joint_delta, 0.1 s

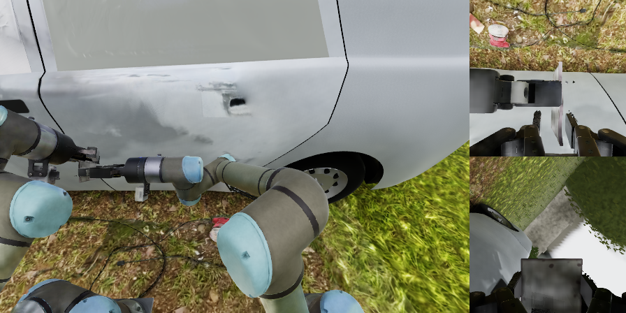R joints 128 -60 97 -216 -38 47, 343 375 890, 1 100 -1, -67 1 74, 69. L joints 72 -127 113 -104 -83 -15, 372 377 907, 47 -1 -89, 0 100 -1, 31. Camera -48 -23 1409, 65 -3 -76, -3 -100 2

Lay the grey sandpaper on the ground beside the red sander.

R499501496504501500490 L500500500500500500499
